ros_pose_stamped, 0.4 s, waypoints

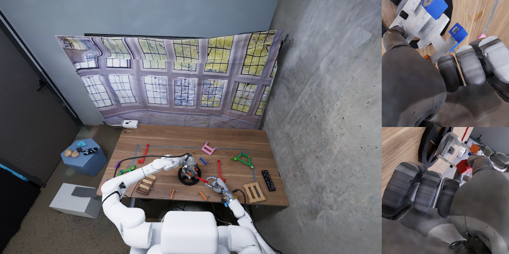R 384 -113 126, 13 96 -25, -94 20 28, 13, tips -48 -157 229, -47 -177 229, -23 -147 130, -4 -151 127, 16 -156 123. L 485 9 122, 19 17 -97, 67 -74 0, 70, tips -76 128 225, -79 215 223, -30 149 127, -9 149 125, 11 154 120. Camera -87 5 1293, 65 0 -76, 2 -100 1
right_pose: {position: {x: 0.3836, y: -0.1129, z: 0.1256}, orientation: {x: -0.430, y: 0.664, z: 0.466, w: 0.397}}
right_gripper: {position: 0.0130}
right_thumb: {thumb_x: -0.0485, thumb_y: -0.1570, thumb_z: 0.2294}
right_index: {index_x: -0.0472, index_y: -0.1771, index_z: 0.2294}
right_middle: {middle_x: -0.0227, middle_y: -0.1471, middle_z: 0.1301}
right_ring: {ring_x: -0.0042, ring_y: -0.1512, ring_z: 0.1275}
right_little: {little_x: 0.0157, little_y: -0.1559, little_z: 0.1234}
left_pose: {position: {x: 0.4853, y: 0.0090, z: 0.1221}, orientation: {x: -0.925, y: -0.359, z: -0.120, w: 0.045}}
left_gripper: {position: 0.0703}
left_thumb: {thumb_x: -0.0757, thumb_y: 0.1276, thumb_z: 0.2247}
left_index: {index_x: -0.0791, index_y: 0.2148, index_z: 0.2234}
left_middle: {middle_x: -0.0301, middle_y: 0.1489, middle_z: 0.1272}
left_ring: {ring_x: -0.0092, ring_y: 0.1492, ring_z: 0.1249}
left_little: {little_x: 0.0105, little_y: 0.1543, little_z: 0.1202}

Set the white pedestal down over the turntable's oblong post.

right_pose: {position: {x: 0.3835, y: -0.1128, z: 0.1253}, orientation: {x: -0.430, y: 0.664, z: 0.466, w: 0.397}}
right_gripper: {position: 0.0000}
right_thumb: {thumb_x: -0.0484, thumb_y: -0.1569, thumb_z: 0.2294}
right_index: {index_x: -0.0471, index_y: -0.1768, index_z: 0.2293}
left_pose: {position: {x: 0.4859, y: 0.0084, z: 0.1122}, orientation: {x: -0.925, y: -0.359, z: -0.116, w: 0.043}}
left_gripper: {position: 0.0282}
left_index: {index_x: -0.0791, index_y: 0.2147, index_z: 0.2234}
